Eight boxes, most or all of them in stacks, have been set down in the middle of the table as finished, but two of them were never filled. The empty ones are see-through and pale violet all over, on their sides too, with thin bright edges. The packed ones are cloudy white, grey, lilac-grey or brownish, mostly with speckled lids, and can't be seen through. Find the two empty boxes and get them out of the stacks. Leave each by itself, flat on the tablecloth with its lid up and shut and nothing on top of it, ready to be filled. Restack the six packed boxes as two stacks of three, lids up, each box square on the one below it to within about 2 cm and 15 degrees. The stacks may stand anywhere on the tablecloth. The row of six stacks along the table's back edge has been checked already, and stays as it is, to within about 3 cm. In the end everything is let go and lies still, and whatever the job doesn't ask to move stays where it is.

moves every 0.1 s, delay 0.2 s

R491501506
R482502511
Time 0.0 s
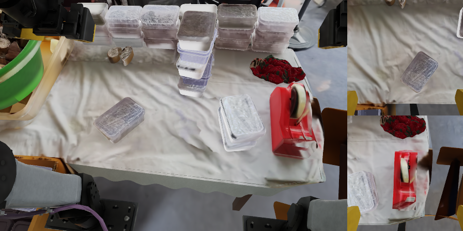C555 R577567331505588547599502486093 L440565346507589546599499487093

R471502518502501500500
R466503523503502500500
R466504526503504500500
R467504527504506499500
R468504528504507499500
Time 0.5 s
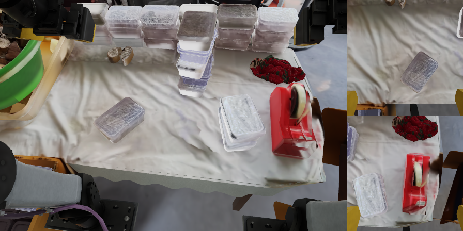C555 R563569338503588548600502491093 L440565346507589546599499487093

R468502528505507499500
R479501522504507500500
R478498523505507500500
R475495525507506499500
R466494528508505499500
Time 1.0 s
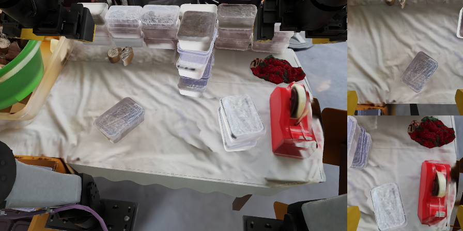C555 R551572346505587548599501488093 L440565346507589546599499487093

R474494524507504500500
R476494524507505500500
R474493525508506500500
R466493528508505499500
R472494523507504500500
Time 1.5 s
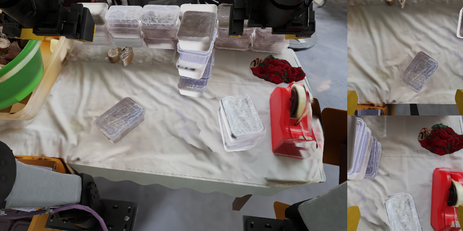C555 R540573353507585552599500487093 L440565346507589546599499487093

R474495523506505500500
R474494524506505499500
R467493526507504499500
R473497520505503499500
R479499517504504499500
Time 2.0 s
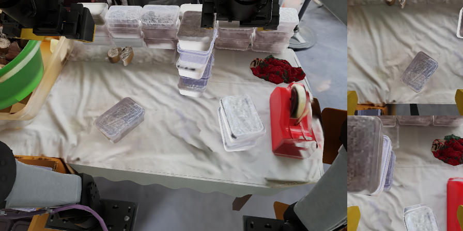C555 R526573362508583556599500487093 L440565346507589546599499487093

R483496516504504500500
R483494516505504500500
R484496512503503499500
R488498509502502499500
R493498506502502498500
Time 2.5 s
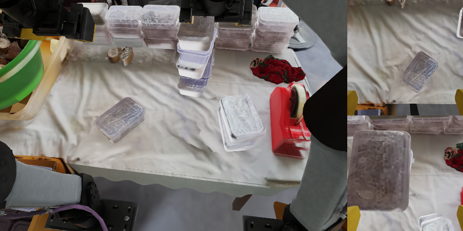C555 R517574369508581559599501485093 L440565346507589546599499487093

R495499503
R494498504
R492498505
R492500505
R493501504
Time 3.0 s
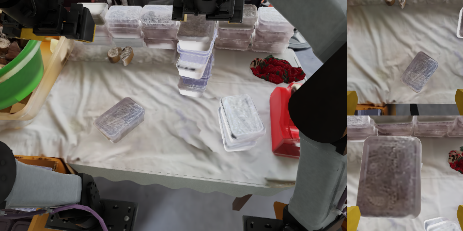C555 R514574371509580560599500485093 L440565346507589546599499487093

R495500503
R498499501
hold
hold
hold
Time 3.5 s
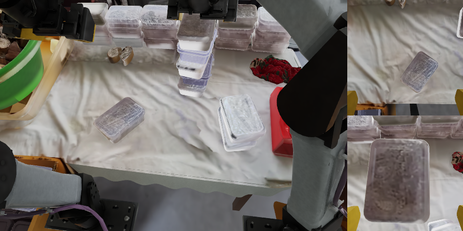C555 R512574372509580559599500485093 L440565346507589546599499487093

R496508503500503499500
R492517506500505499500
R494526513500505499500
R498529519500504500500
R502525519501503500500
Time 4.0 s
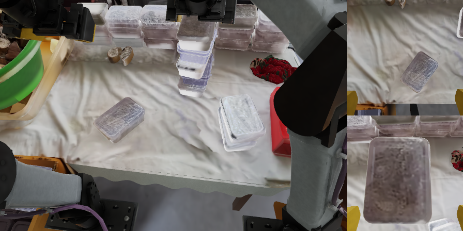C555 R510579373512580558598499482093 L440565346507589546599499487093

R501521518
R501518517502502501500
R502516516
R503516515
R504515513
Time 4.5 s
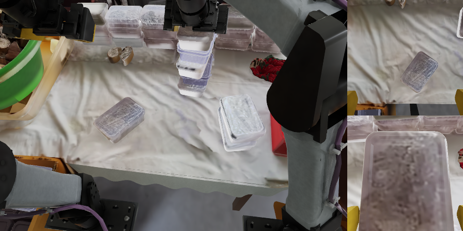C555 R509585377512580559598499481093 L440565346507589546599499487093

R505514512
R505513511
R504512509
R502512508
R501513507
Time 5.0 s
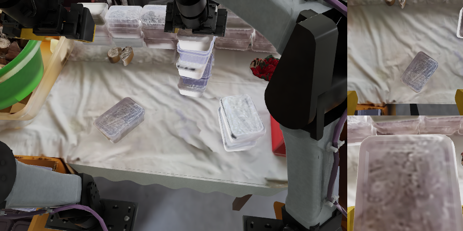C555 R510588380513580559598500479093 L440565346507589546599499487093

R501512506
R502511505
R502509505
R502508504
R502508504
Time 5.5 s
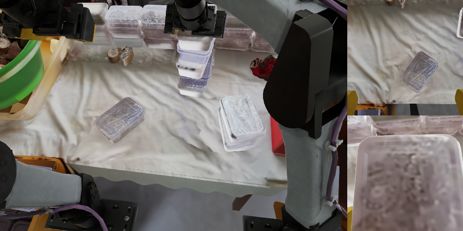C555 R509589380512579559598500479093 L440565346507589546599499487093

R503508504
R503507503
R503505502
R501502501
hold
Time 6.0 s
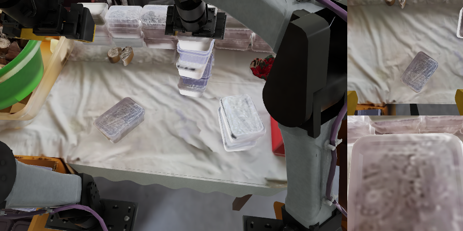C555 R510591381513580559598499479093 L440565346507589546599499487093

hold
hold
hold
R499500499500500500469
R499499500500500500469
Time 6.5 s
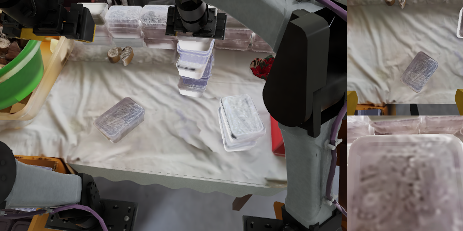C555 R510591382513580559598499480093 L440565346507589546599499487093

R500499500500500500479
R500499500500500500480
R500499500500500500480
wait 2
R500489500
R500479500
R503467493
R508457486501499500490
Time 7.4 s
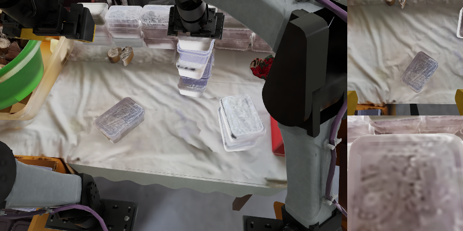C555 R510591382513580558598499480083 L440565346507589546599499487093

R510461483
R515473473501497500490 L506502503
R521483464502495501490 L511504506500501499500
R525486457503493501490 L515506509
R517476474508495504490 L512507507
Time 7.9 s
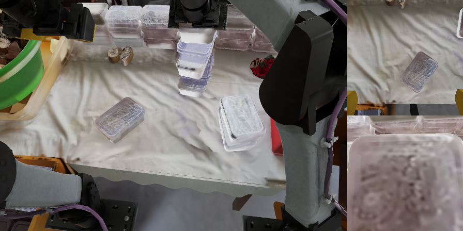C555 R515587372514584552598494484083 L442565347508588547599499486093

R512473481511494505490 L518511512497500499500
R512481480510493505490 L524513516497501498500
R517491470507492504490 L532516520497502498500
R513486479507494504490 L523511516
R511483481509493505490 L523511516498499498500
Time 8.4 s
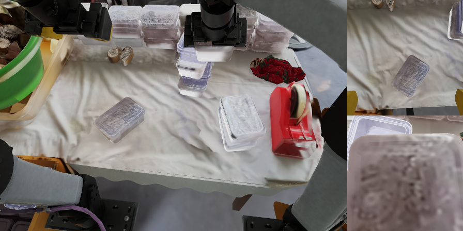C555 R522588360509584553599495491083 L451568351512589544598496481093

R511486480510492505490 L526512518498500498500
R516494470507491504490 L534515521497502497500
R512490479507493503490 L526511518498501497500
R510491482508493504490 L526508518499501497500
R509498481508492504490 L530505519500501496500
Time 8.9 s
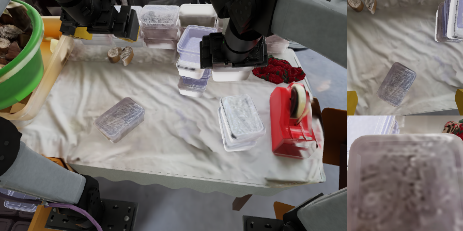C555 R529590347503584555600497500083 L463575357516591538597493477093

R514506473507491503490 L538507522499503495500
R510499481507493503490 L530506518499502496500
R506500487508493504490 L529507519499502496500
R504506491508493504490 L532506518499503495500
R507516486507493503490 L540507521499504495500
